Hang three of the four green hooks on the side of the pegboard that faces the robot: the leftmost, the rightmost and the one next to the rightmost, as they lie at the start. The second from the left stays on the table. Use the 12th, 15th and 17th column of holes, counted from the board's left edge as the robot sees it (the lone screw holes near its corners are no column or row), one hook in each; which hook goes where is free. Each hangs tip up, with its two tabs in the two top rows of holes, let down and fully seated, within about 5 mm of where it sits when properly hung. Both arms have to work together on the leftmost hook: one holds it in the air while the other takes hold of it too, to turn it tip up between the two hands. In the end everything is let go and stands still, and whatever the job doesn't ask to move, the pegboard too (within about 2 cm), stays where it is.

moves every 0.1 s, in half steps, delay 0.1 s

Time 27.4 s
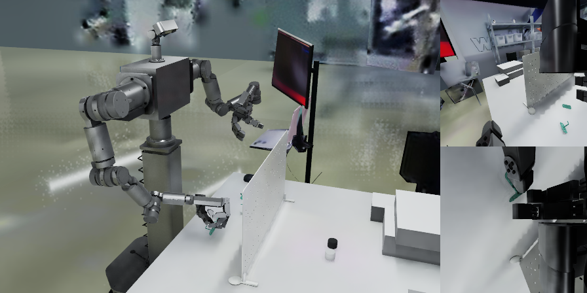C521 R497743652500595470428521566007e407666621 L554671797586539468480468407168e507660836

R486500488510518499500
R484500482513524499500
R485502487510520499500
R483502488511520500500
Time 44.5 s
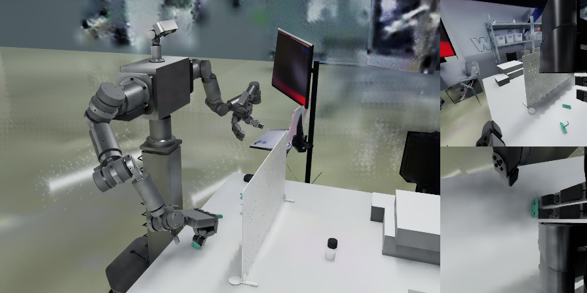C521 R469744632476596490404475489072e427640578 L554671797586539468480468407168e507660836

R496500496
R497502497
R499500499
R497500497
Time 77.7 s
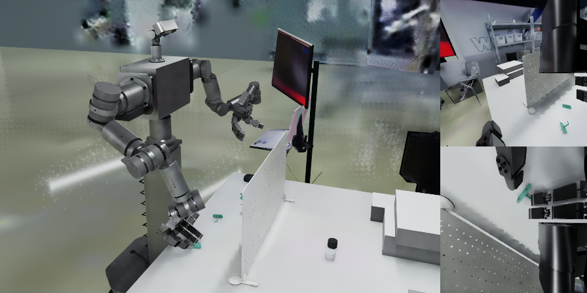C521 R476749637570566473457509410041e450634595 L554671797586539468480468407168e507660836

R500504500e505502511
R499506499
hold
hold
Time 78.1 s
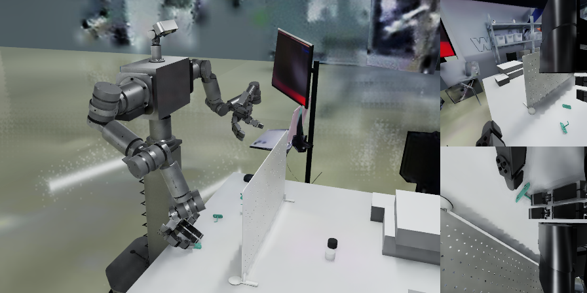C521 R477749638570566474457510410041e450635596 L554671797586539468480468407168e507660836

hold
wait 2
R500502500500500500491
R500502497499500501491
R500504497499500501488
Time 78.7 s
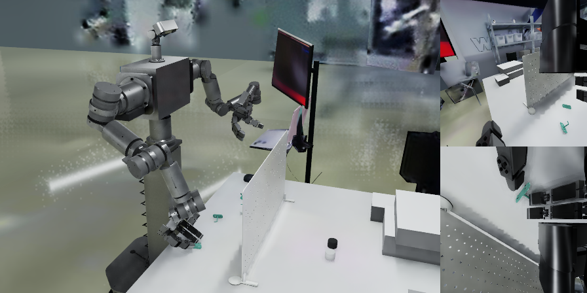C521 R476750638569567473457509410033e450635596 L554671797586539468480468407168e507660836

R500504500500500500490
R500504500
R500506500
R500506500
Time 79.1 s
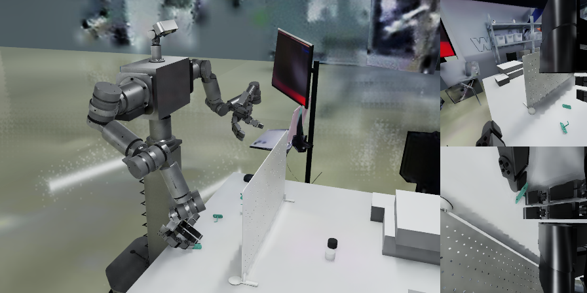C521 R477751637570567473457509410024e450636597 L554671797586539468480468407168e507660836

hold
hold
hold
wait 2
R500502500501500499491
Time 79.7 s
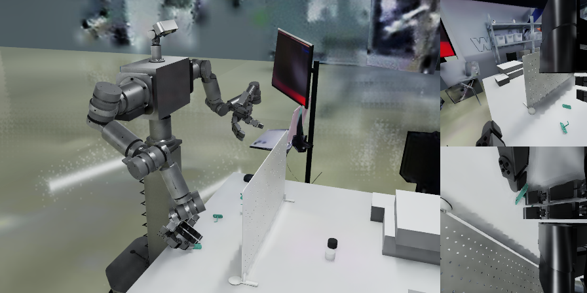C521 R477751637569567473457509410024e450637597 L554671797586539468480468407168e507660836

R500504500501498499491
R499504501
R500502500
R500502500500500500492
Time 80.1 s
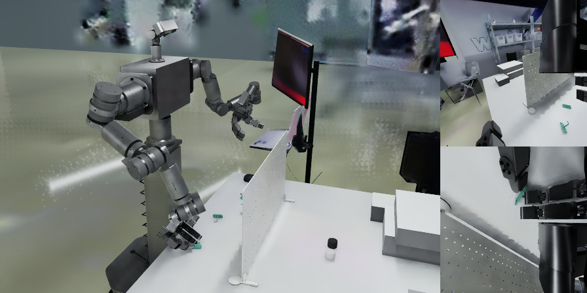C521 R476752637570567474458509410017e450638597 L554671797586539468480468407168e507660836

R500502500500500500492
hold
R499498499
R499496499
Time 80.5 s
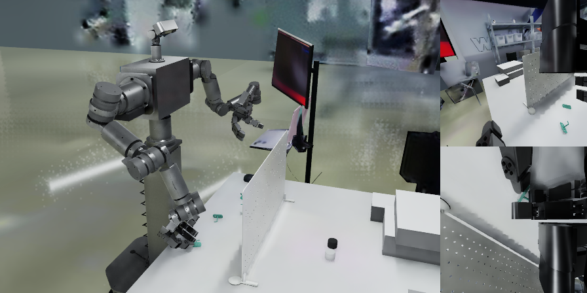C521 R476751638570567474458510410006e450637597 L554671797586539468480468407168e507660836

hold
hold
hold
hold
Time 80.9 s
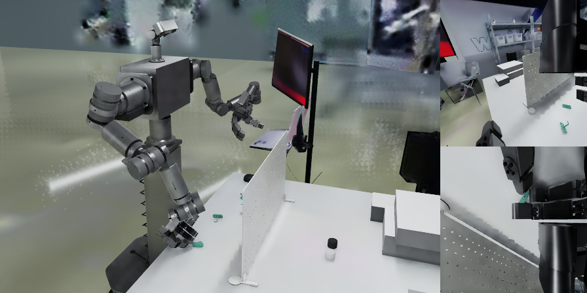C521 R476751638570567474458510410006e450637597 L554671797586539468480468407168e507660836

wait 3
R500500500500500500518
R500498500500500500518
R500498500500500500508
hold
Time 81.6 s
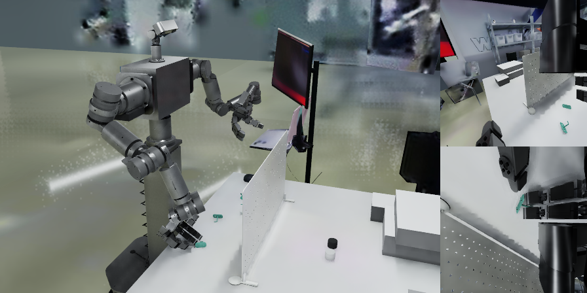C521 R476751638570567475458510410025e450637597 L554671797586539468480468407168e507660836

hold
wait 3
R500492500500500500509
R500484500500500500509
R507488502500498500500
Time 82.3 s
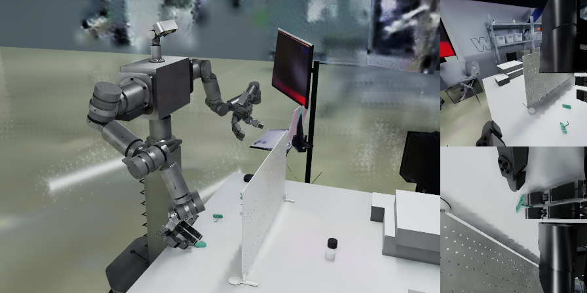C521 R476749638570567474457510410035e450636597 L554671797586539468480468407168e507660836

R513494502500496500500
R513496502500494500500
R510496502500494500500
R510498502500494500500
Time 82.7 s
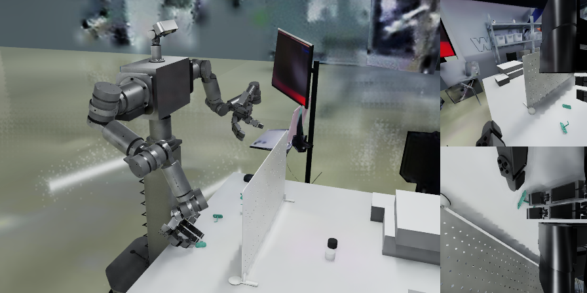C521 R478748638570567477461510409035e452635598 L554671797586539468480468407168e507660836

R510500502500494500500
R508500503500494500500
R506500503
R504502502500496500500
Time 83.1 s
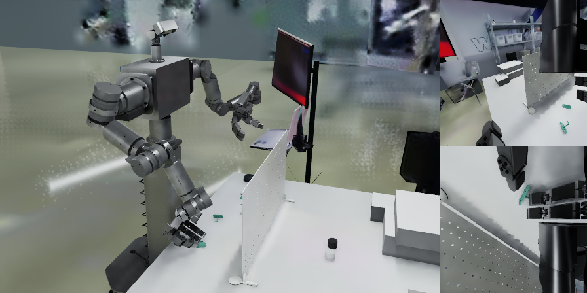C521 R480748638572567479464510407035e452636600 L554671797586539468480468407168e507660836

R503504500500494500500
R503506500499494499500
R501506501499494499500
R501504501
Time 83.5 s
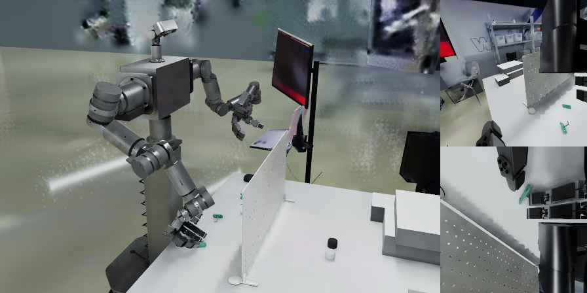C521 R481749638573566482468509406035e452637602 L554671797586539468480468407168e507660836

R501504501500496500500
R501504501e501514521
R501504501500498500487e501512521
R500506500500498500487
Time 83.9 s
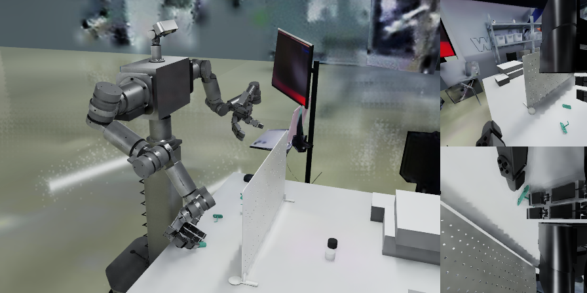C521 R480750639573567484470509405027e452639605 L554671797586539468480468407168e507660836

R501506499
R497506500
R499504501
R500504500
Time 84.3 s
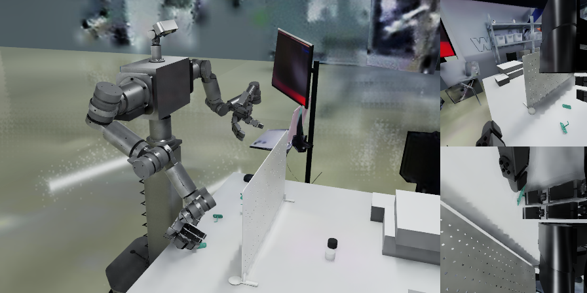C521 R481751638573566484471509405023e451641606 L554671797586539468480468407168e507660836

R500504500
hold
hold
hold
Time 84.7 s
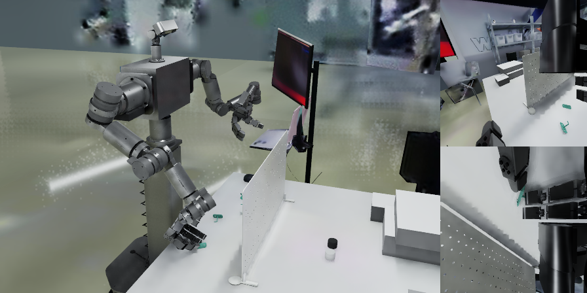C521 R481751638573566484471509405023e451642606 L554671797586539468480468407168e507660836

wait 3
R501502501
R503502503
R500502503
R500502503500500500490
R500500500500500500490
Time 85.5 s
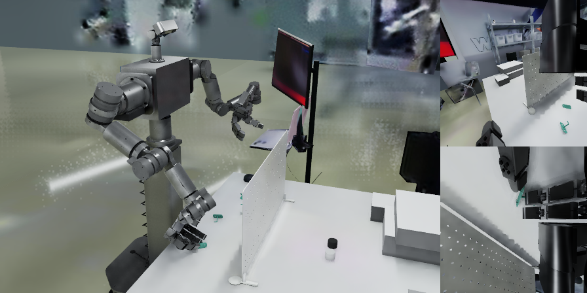C521 R481752639573566484471509405017e451642607 L554671797586539468480468407168e507660836

hold
hold
hold
hold
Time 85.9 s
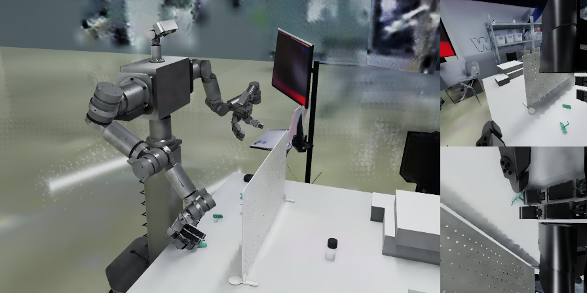C521 R481752639573567484471510405014e451641607 L554671797586539468480468407168e507660836

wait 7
R500492500
R500484500
R501480501
R501480501
R501488499
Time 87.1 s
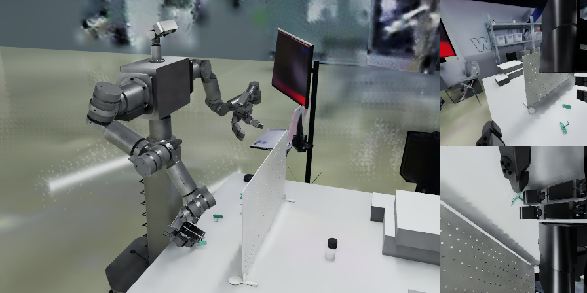C521 R480748640573567484471510405014e453638605 L554671797586539468480468407168e507660836

hold
hold
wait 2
R490500493494486503500
R481498485490472504500
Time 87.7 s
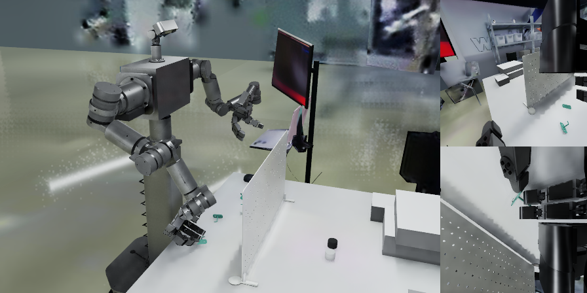C521 R480748639573567485472509404014e454636605 L554671797586539468480468407168e507660836

R482498484487470504500
R482500484487470504500
R482500484487468504500
R482500484487470504500e516498546
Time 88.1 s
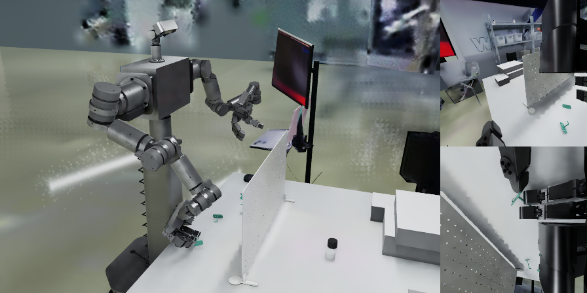C521 R475748635573569497497498400014e457635611 L554671797586539468480468407168e507660836

R482500484487470504500e514498550
R482502481486468502500
R489502491493482501500
R490502493493484501500
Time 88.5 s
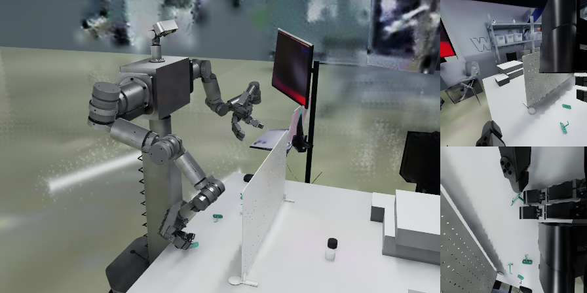C521 R472748632571570504515490402014e459635618 L554671797586539468480468407168e507660836

R486502488490478504500
R488502493491482503500e500510538
R490502493493484501500e499510540
R488502487491480503500
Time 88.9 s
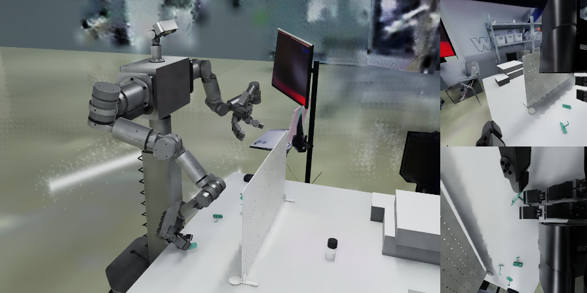C521 R470748630569572509528485405014e459636623 L554671797586539468480468407168e507660836

R490502490491482503500
R493502496496488501500
R493502496496488501500
R492502494494488503500
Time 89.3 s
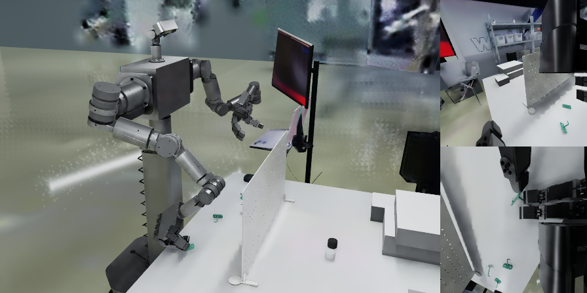C521 R468749628567573514540480410014e458637628 L554671797586539468480468407168e507660836

R492502494496488501500
R492502494496488501500e494510525
R493502496496490501500e492512527
R496502496496492501500
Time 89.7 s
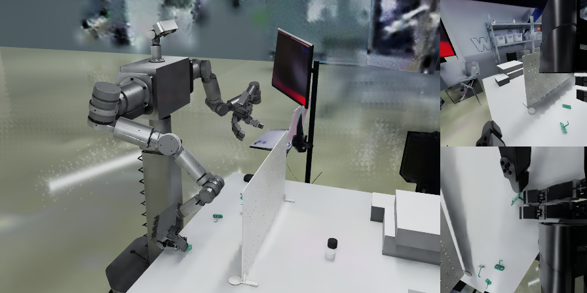C521 R466749627564575517548478415014e457639631 L554671797586539468480468407168e507660836

R496502496497494500500
R496502498497492500500
R494500497497492503500
R496500498499494501500
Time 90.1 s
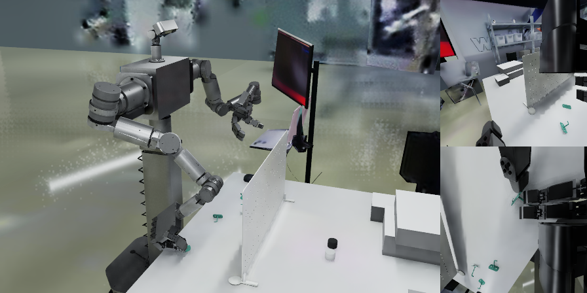C521 R465749627563575519553477418014e457640634 L554671797586539468480468407168e507660836

R496502498497496500500
R496502496497496500500
R497500497499494501500
R496500498499494501500e491510514
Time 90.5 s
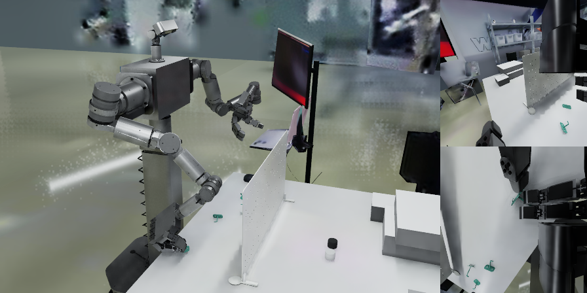C521 R464750626562576520555476420014e456640635 L554671797586539468480468407168e507660836

R497502497497494500500e492510515
R496502496496494501500
R496500498
R497502500
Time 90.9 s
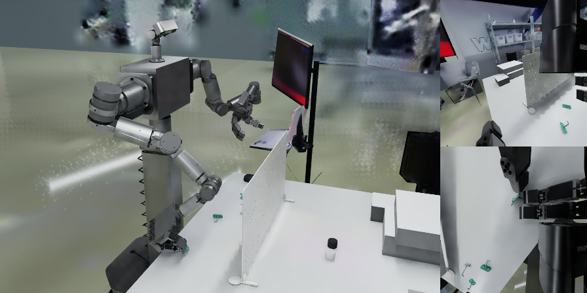C521 R463750625561577520558475423014e455642637 L554671797586539468480468407168e507660836

R500504500
R501506501
R500504500
hold
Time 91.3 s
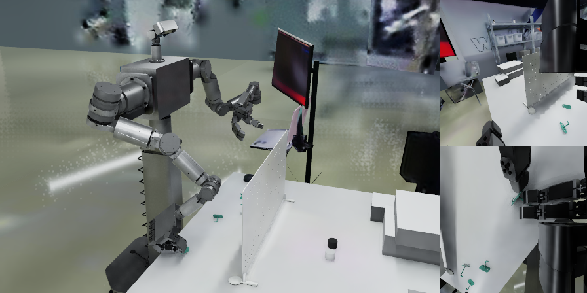C521 R464751625561577521558474423014e454642637 L554671797586539468480468407168e507660836

hold
hold
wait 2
R500496500500498500509
R499494499501496499509
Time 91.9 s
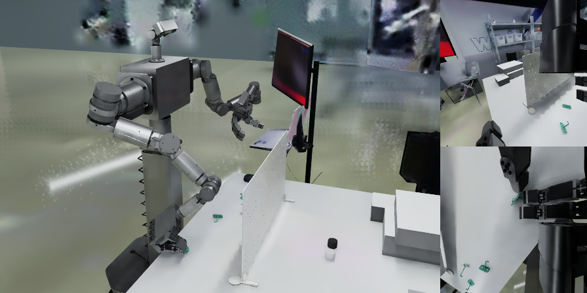C521 R463751625560577520558475423020e455642637 L554671797586539468480468407168e507660836

R500492500
R501490499
R501480499
R500468500
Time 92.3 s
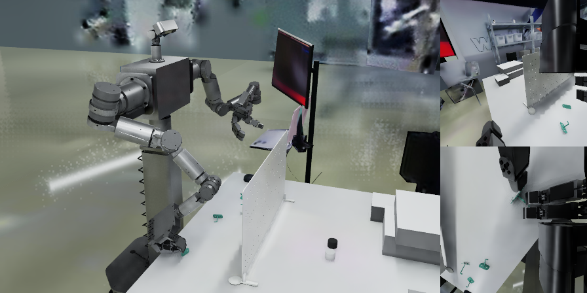C521 R463748625560577522559475424023e456639638 L554671797586539468480468407168e507660836

R503474500503516500500
R503486500507530499500
R502490496509532497500
R502488496509532497500
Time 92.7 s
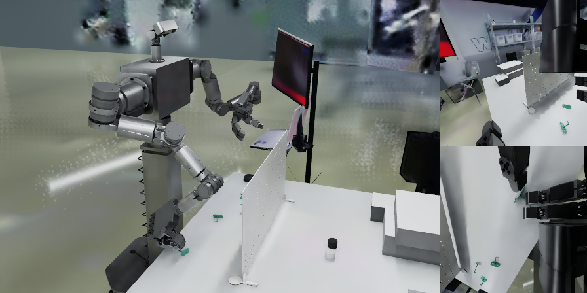C521 R463744626564575515545479413023e458637639 L554671797586539468480468407168e507660836

R503488497510532499505
R504488496510532499505
R504490496510534499500
R503490497510534499500
